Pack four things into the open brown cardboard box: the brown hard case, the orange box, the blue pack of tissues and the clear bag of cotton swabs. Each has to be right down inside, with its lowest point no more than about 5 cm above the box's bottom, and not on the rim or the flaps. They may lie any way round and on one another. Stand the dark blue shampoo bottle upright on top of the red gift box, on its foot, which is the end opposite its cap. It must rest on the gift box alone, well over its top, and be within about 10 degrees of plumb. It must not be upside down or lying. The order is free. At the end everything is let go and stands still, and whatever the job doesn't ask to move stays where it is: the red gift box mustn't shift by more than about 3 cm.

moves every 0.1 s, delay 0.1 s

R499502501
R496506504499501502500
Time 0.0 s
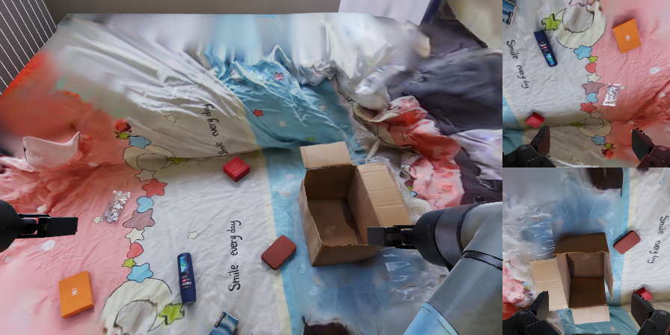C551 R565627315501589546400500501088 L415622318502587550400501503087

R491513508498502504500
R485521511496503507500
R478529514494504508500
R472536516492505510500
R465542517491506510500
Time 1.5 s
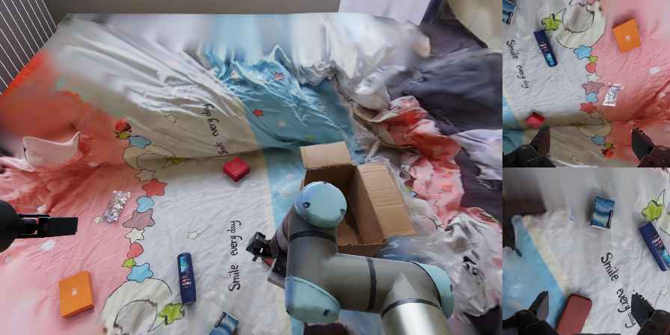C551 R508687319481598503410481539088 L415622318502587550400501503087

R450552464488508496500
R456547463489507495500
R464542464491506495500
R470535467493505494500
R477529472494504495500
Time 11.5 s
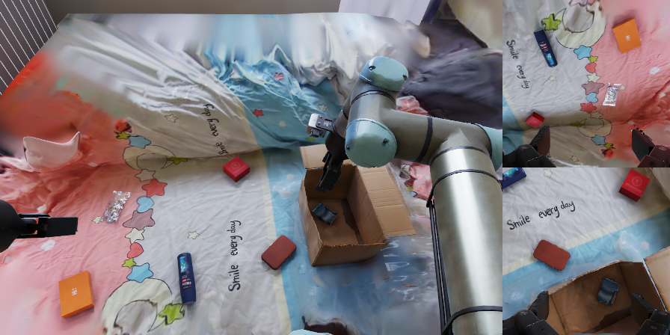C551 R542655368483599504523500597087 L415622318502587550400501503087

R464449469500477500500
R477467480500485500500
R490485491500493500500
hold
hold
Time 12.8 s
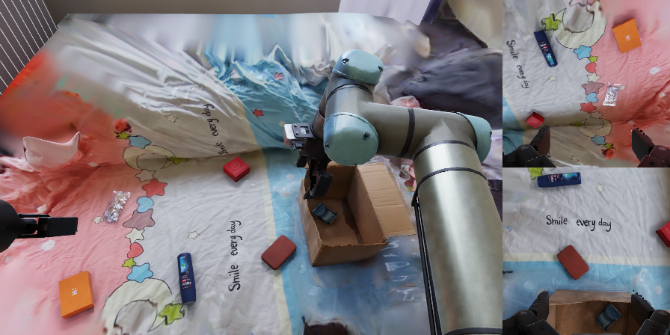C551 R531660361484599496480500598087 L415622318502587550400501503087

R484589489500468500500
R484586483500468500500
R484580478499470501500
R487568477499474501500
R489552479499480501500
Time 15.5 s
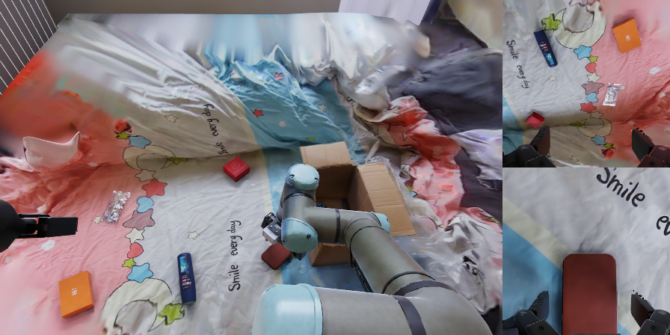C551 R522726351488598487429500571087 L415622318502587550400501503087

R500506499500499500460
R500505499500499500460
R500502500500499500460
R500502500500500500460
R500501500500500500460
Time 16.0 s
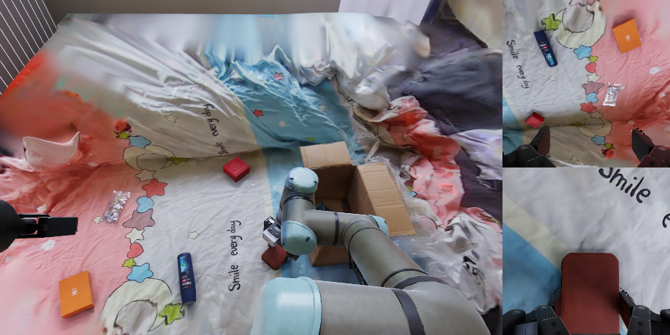C551 R522728350488598487428500570063 L415622318502587550400501503087

R500501500500500500460
R500488500500500500460
R500475500
R500452500
R500439501
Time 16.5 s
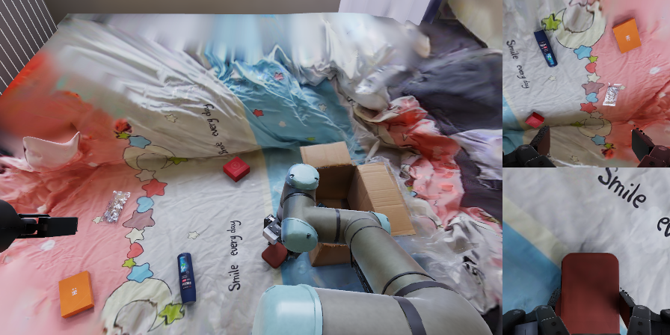C551 R522721350488598487429501570063 L415622318502587550400501503087

R500429501
R500430501
R499430501
R499430501
R507431502504498498490
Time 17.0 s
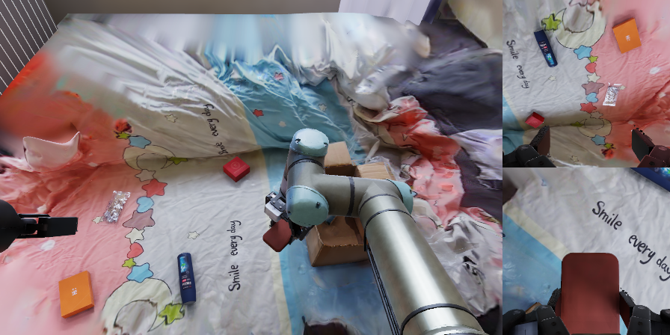C551 R522690351488598487429501570063 L415622318502587550400501503087

R515432504507496495490
R514457503506497495490
R507480502502499497490
hold
hold
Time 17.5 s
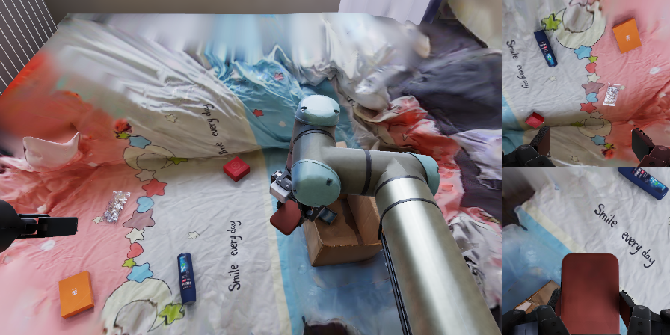C551 R526673351493599492426500568063 L415622318502587550400501503087

hold
hold
R524507510502499499490
R578524527505497497490
R631540535508496494490
R601531522505497496490
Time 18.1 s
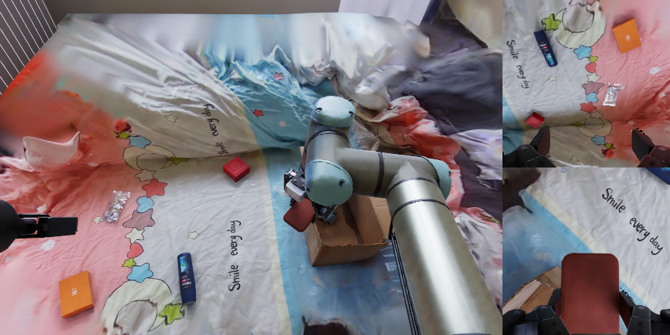C551 R549680359497600497424499566063 L415622318502587550400501503087

R570521508503498496490
R526507502
R521506502
hold
hold
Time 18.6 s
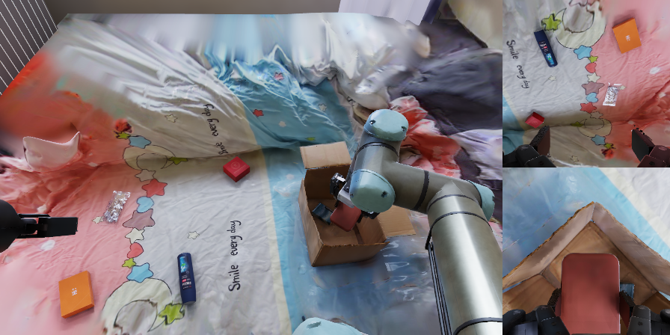C551 R566685360500600500423500564063 L415622318502587550400501503087

hold
R501512502
R503542507
R504578510
R503600508
R500597501
R499570497
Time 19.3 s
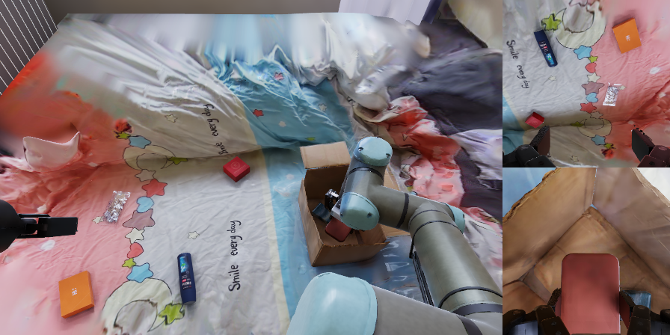C551 R567716363500600500423500564063 L415622318502587550400501503087

R499533497
R500508499
hold
hold
hold
R500500499500500501517
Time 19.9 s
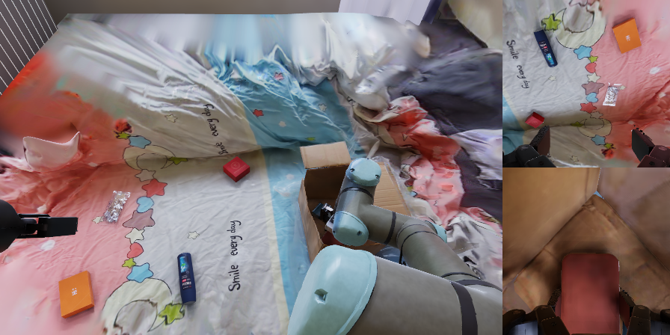C551 R567724363500600500423500564063 L415622318502587550400501503087

R500500500500500501517
R500499500500500500517
R500499500500500500512
R500482500
R500465500
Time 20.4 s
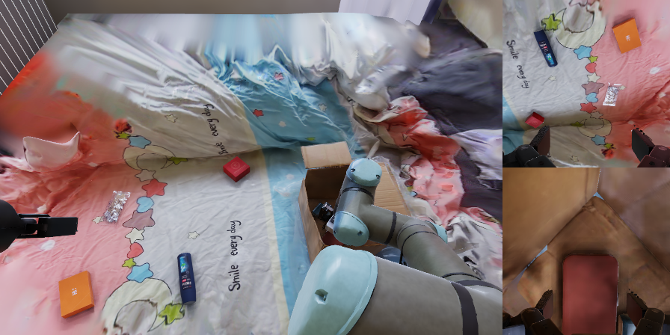C551 R567723362499600499423500564080 L415622318502587550400501503087

R501443501
R501436501
R501430501
R501430501
R507431497501505499508
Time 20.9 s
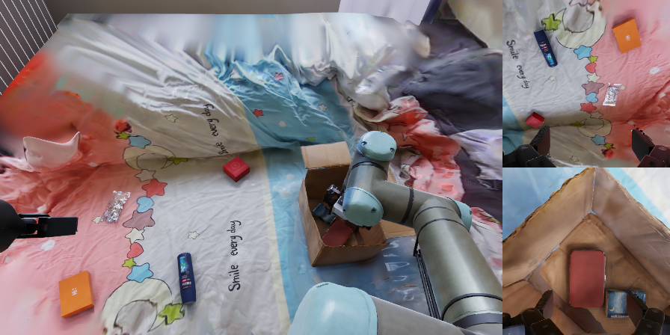C551 R567696362499600499423500564080 L415622318502587550400501503087

R513432492501509499508
R512457493500508500507
R506481497500503500500
hold
hold
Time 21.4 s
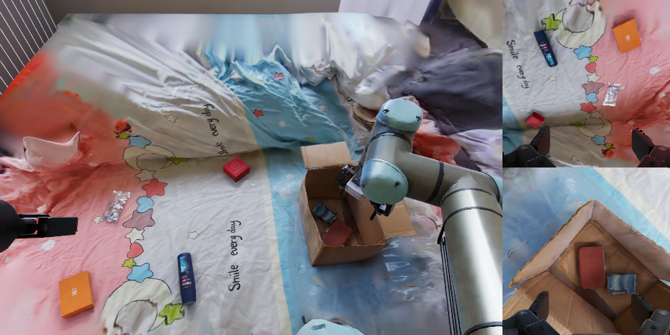C551 R570679360500600500428500570087 L415622318502587550400501503087

hold
hold
R514495495500503500500
R547482481500509500500
R588466458500517500500
R613454436500523500500
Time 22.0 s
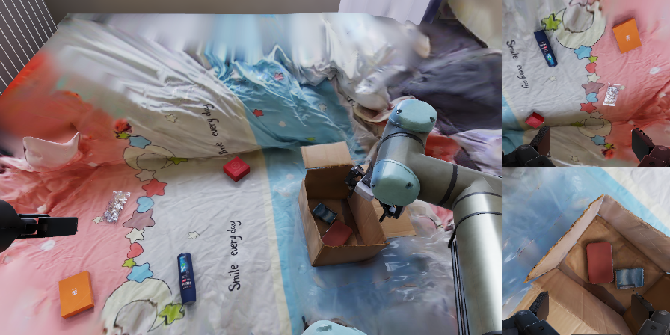C551 R584674354500600500435500576087 L415622318502587550400501503087

R613451421500525500500
R592457423500522500500
R560470443500515500500
R527486472500508500500
R507496492
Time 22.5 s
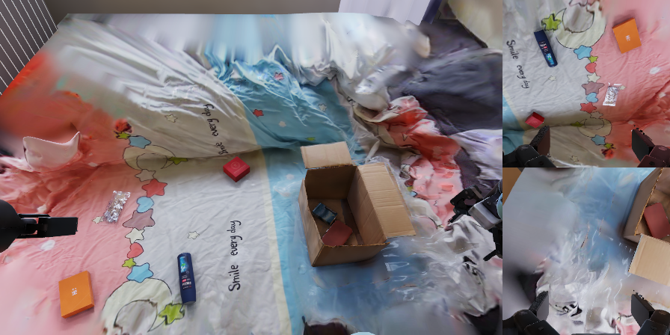C551 R620657326500600500460500592087 L415622318502587550400501503087

hold
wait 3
L500501503
L501503511498500501500
L501506524496501502500
L502511538494502503500
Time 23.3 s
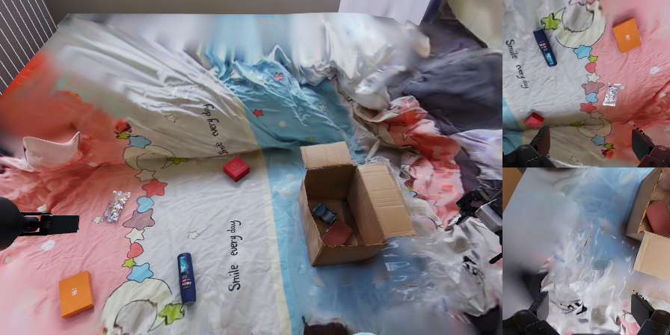C551 R620657325500600500460500592087 L415623322501588548400500503087

L500518551492503504500
L499527562490503504500
L495537570489503504500
L490549576488503503500
L485561579487504503500
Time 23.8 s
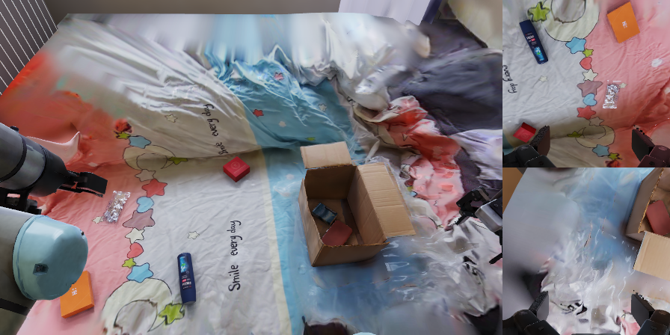C551 R620657325500600500460500592087 L414636349497594535400494508087

L479573579487504502500
L475584575487504501500
L469593569487503500500
L467598560487503500500
L465600550488503499500
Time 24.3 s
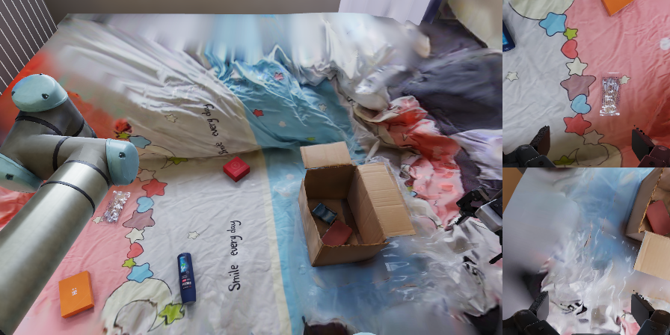C551 R620657325500600500460500592087 L403673382497599515401495515087

L466597540489503498500
L468590530491503498500
L473577521492502498500
L480559513494502499500
L487537507496501499500
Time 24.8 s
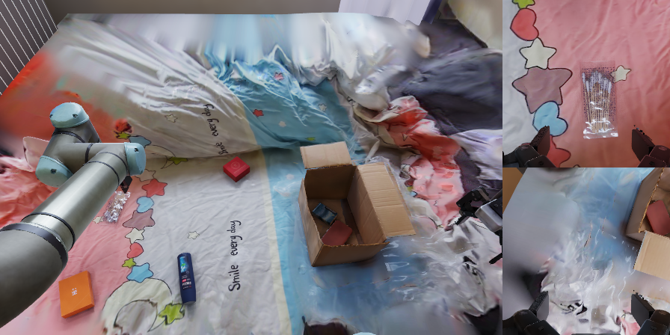C551 R620657325500600500460500592087 L391711395500600501402499519087

L494518502
L498505501
hold
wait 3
L497515495500498500500
L493540484501494500500
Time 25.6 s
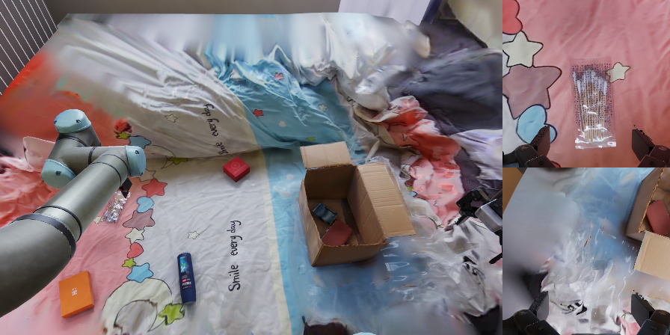C551 R620657325500600500460500592087 L389716396500600500402500519087

L491551477500492500500
L494535483500495500500
L497511494
hold
hold
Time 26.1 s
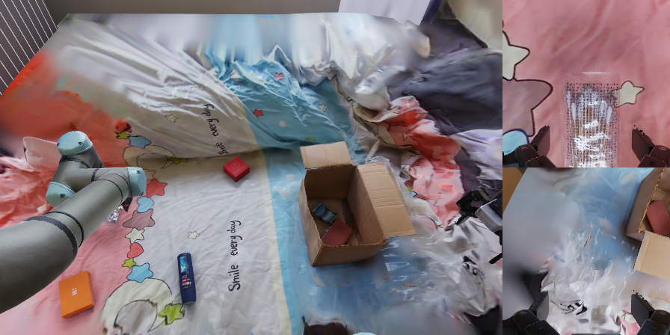C551 R620657325500600500460500592087 L387729390500600500401500513087

hold
hold
L500501499500500500470
L500501499500500500470
L500500500500500500470
L500500501500500500486
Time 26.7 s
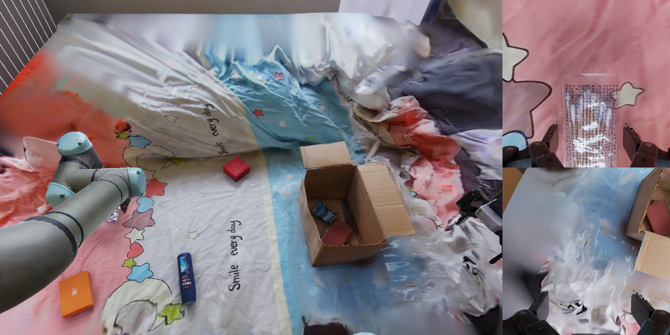C551 R620657325500600500460500592087 L387729390500600500401500513057

hold
L500501501
L500502500
L500502500
L500502500
L500503500
L500503500
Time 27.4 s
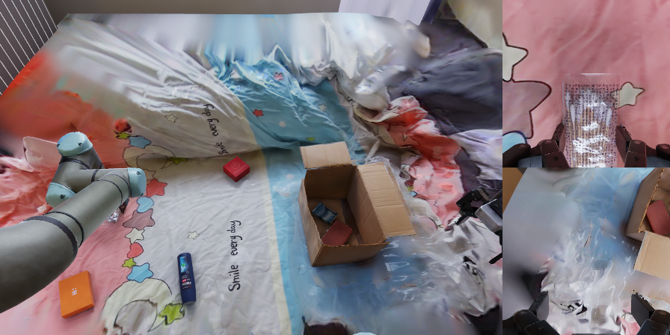C551 R620657325500600500460500592087 L387730390500600500401500513057

L500503500
hold
L500502500
L500500500
hold
L500499500
hold
L500499500500500500460
L500500500500500500460
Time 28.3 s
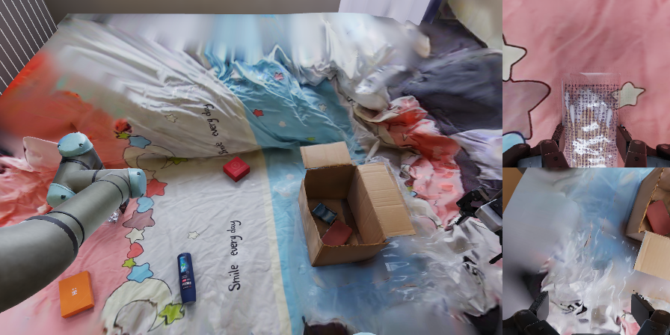C551 R620657325500600500460500592087 L387730390500600500401500513058

L500499500500500500460
L500499499500500500460
L500485499500500500460
L500470499500500500460
L507448499500504500490
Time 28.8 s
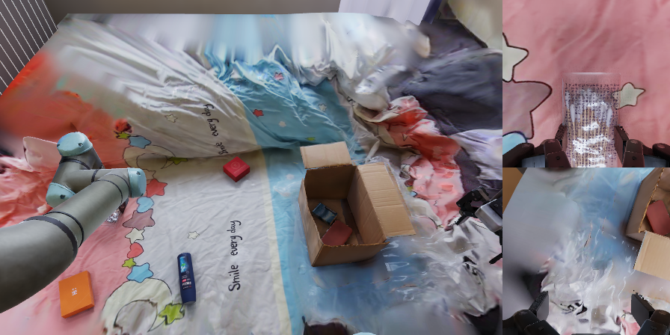C551 R620657325500600500460500592087 L387726390500600499401500513053

L515437499501509500490
L528434498501517500490
L535437497501521500490
L542442496500523500490
L545444496500523500490
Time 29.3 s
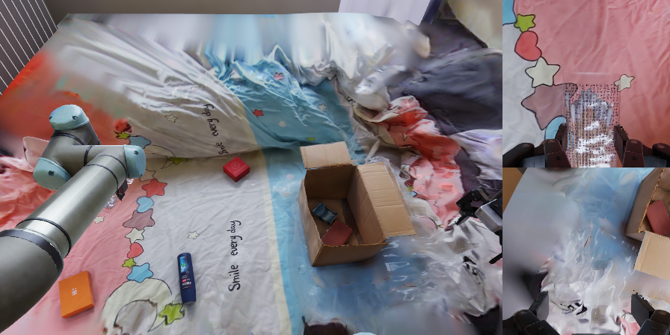C551 R620657325500600500460500592087 L398700388500600499407500536053

L548447496500523500490
L548446495501524500490
L531464497501515500490
L514482499501507500490
L500498501
